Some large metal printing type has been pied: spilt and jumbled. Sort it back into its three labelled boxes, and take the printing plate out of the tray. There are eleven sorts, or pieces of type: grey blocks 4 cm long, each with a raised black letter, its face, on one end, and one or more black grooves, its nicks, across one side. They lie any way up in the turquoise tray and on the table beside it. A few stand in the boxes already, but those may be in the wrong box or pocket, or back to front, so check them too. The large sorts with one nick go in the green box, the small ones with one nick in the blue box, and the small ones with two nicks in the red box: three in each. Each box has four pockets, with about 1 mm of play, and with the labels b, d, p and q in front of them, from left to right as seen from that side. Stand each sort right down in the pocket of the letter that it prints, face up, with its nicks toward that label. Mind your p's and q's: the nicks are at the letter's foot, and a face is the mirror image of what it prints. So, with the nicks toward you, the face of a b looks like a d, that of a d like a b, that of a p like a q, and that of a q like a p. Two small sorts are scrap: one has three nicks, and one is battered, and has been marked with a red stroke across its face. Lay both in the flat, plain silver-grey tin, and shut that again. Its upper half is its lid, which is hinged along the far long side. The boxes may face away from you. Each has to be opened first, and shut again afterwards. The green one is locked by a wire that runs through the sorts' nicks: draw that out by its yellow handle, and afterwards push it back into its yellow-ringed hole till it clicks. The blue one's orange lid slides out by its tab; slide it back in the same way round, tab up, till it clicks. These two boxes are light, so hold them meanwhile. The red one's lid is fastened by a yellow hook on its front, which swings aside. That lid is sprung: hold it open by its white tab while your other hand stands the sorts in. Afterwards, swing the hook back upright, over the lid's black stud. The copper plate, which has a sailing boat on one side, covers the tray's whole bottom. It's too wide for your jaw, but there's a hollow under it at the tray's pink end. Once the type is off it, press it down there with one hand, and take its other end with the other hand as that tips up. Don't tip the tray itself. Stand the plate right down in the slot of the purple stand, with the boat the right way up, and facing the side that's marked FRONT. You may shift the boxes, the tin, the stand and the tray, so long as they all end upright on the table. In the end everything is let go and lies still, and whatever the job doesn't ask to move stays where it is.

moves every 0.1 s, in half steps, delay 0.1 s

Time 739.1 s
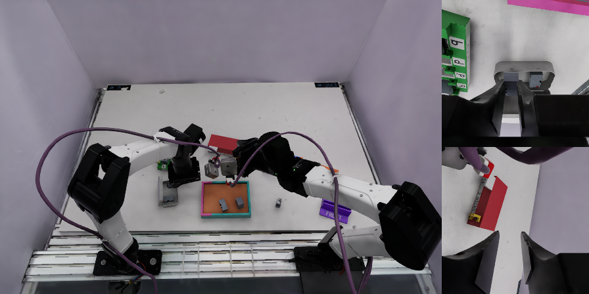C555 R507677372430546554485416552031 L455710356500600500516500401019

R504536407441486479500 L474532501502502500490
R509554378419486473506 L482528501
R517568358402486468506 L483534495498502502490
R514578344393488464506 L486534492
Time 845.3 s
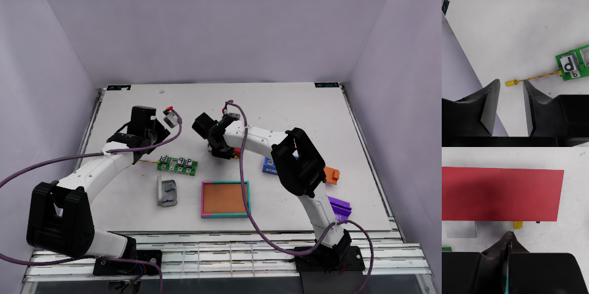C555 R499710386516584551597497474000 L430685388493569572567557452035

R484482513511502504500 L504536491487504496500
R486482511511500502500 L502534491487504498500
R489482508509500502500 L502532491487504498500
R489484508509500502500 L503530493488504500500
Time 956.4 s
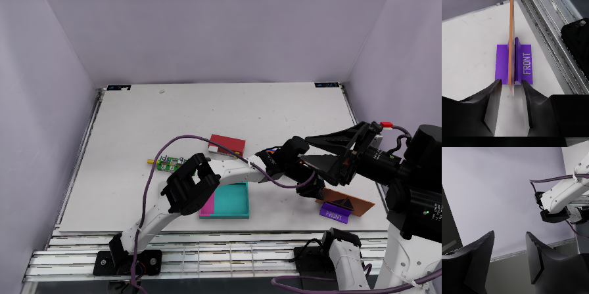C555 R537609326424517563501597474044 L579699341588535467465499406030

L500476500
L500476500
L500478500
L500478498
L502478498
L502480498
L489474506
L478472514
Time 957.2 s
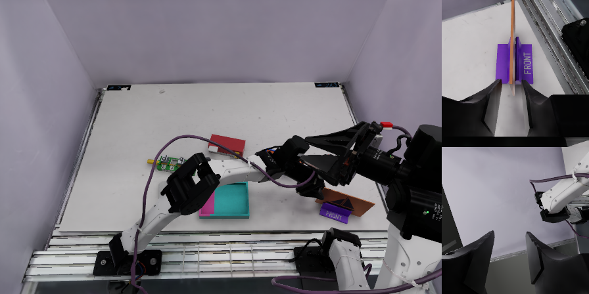C555 R537609326424517563501597474044 L579699341588535467465499406030

L472472512
L468474504
L463482497
L462490493
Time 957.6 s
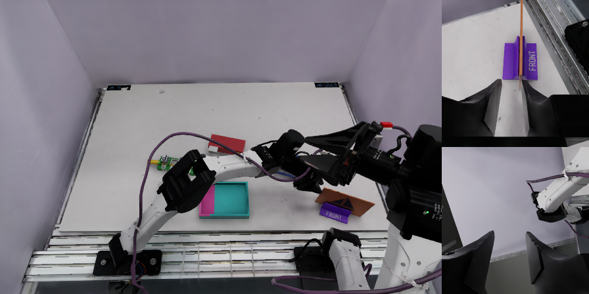C555 R537609326424517563501597474044 L576695345589534469467500406030

L464494493500506500500
L465494497500506500500
L463492497
L463492497
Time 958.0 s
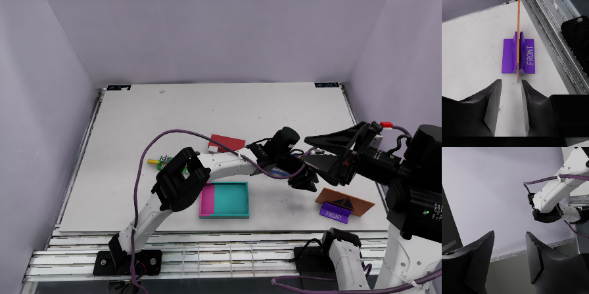C555 R537609326424517563501597474044 L572693346588534468466501406030

L462494495
L468498494
L472502493
L472506491496504503500
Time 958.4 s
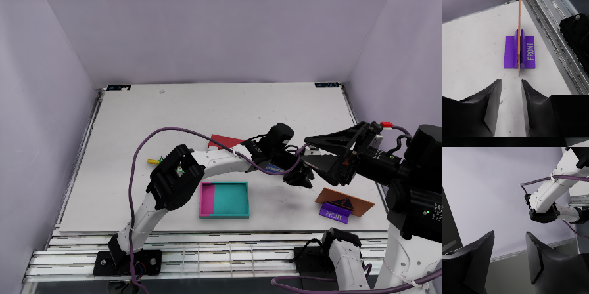C555 R537609326424517563501597474044 L568691348589534468466502406030

L471508489
L470508492
L472504493496502503500
L478504490
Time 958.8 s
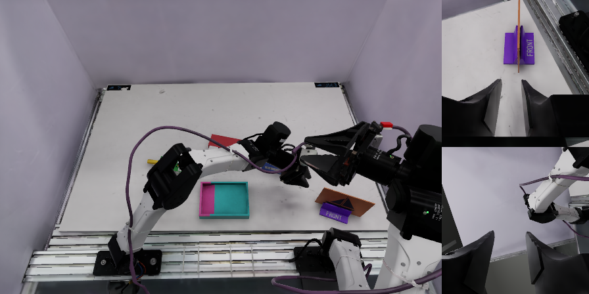C555 R537609326424517563501597474044 L566691349589534469466501406030

L483506487
L487508486
L489510486
L489510486
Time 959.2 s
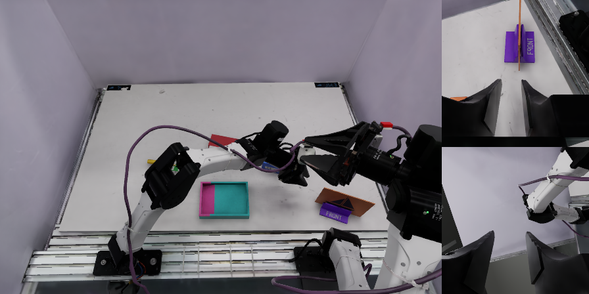C555 R537609326424517563501597474044 L564690349589534469467501406030

L489510486
L491508487
L494500491
L499496494
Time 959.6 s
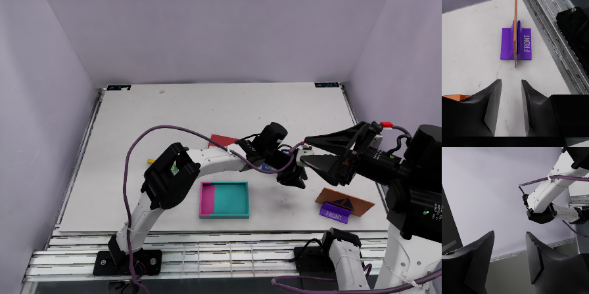C555 R537609326424517563501597474044 L563692348588535468466499406030

L501494496
hold
hold
hold
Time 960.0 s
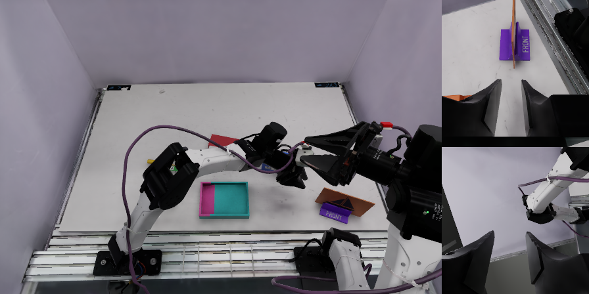C555 R537609326424517563501597474044 L563691347588534467465499406030

hold
hold
hold
hold
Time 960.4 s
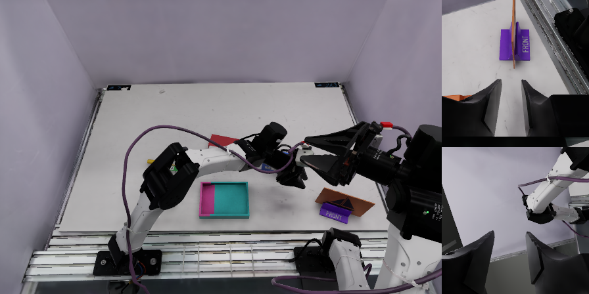C555 R537609326424517563501597474044 L563691347588534467465499406030

hold
hold
hold
hold
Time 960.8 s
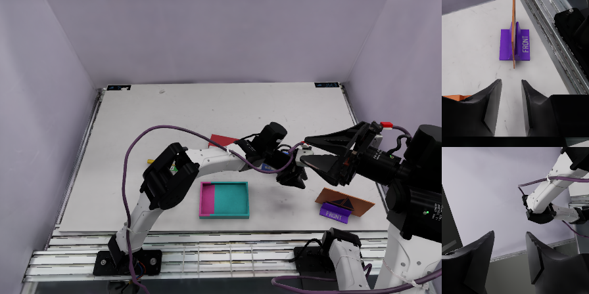C555 R537609326424517563501597474044 L563691347588534467465499406030

hold
hold
hold
hold
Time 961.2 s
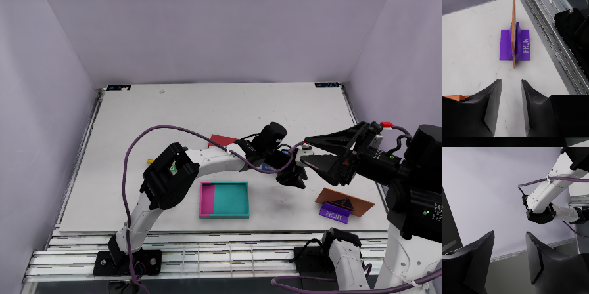C555 R537609326424517563501597474044 L563691347588534467465499406030

done
